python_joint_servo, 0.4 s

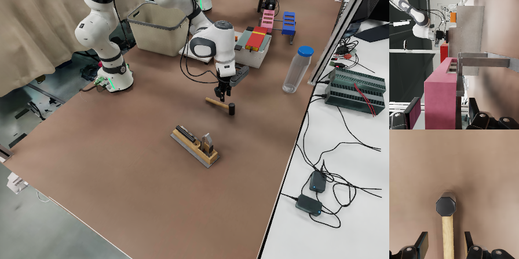R joints 11 24 -2 -119 -5 150 25, 616 -429 96, 13 -3 -99, -19 -98 1, 49. L joints 23 50 1 -109 -79 84 -112, 555 479 96, 21 -98 1, -2 -2 -100, 64. Camera 862 -1147 851, -31 50 -81, 88 48 -3
right.servo_j([0.193, 0.412, -0.034, -2.073, -0.084, 2.619, 0.435])
right.gripper.move(0.049)
left.servo_j([0.405, 0.871, 0.022, -1.894, -1.386, 1.463, -1.962])
left.gripper.move(0.064)

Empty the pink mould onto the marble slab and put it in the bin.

right.servo_j([0.180, 0.408, -0.018, -2.078, -0.079, 2.619, 0.433])
right.gripper.move(0.050)
left.servo_j([0.400, 0.857, 0.021, -1.910, -1.388, 1.473, -1.944])
left.gripper.move(0.010)
